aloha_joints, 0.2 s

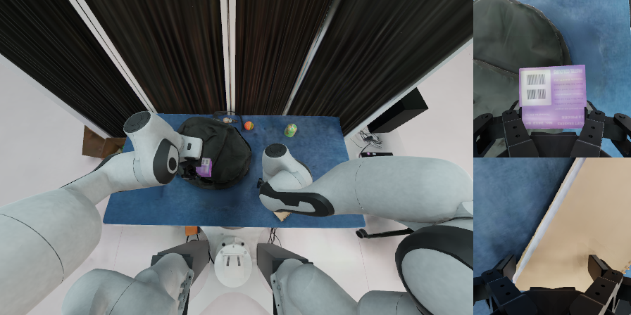R joints 138 -19 -128 -150 -33 139 16, 332 -174 22, -27 -16 -95, -32 -92 25, 85. L joints -16 -14 8 -153 -20 139 53, 400 151 180, -1 -26 -97, -100 3 0, 58. Camera 187 1 848, 36 0 -93, 4 -100 1
[-0.277, -0.249, 0.134, -2.669, -0.342, 2.421, 0.930, 0.68, 2.404, -0.327, -2.235, -2.622, -0.580, 2.429, 0.276, 1.00]

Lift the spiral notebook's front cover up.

[-0.277, -0.249, 0.134, -2.669, -0.342, 2.421, 0.930, 0.22, 2.310, -0.263, -2.173, -2.704, -0.492, 2.424, 0.173, 1.00]
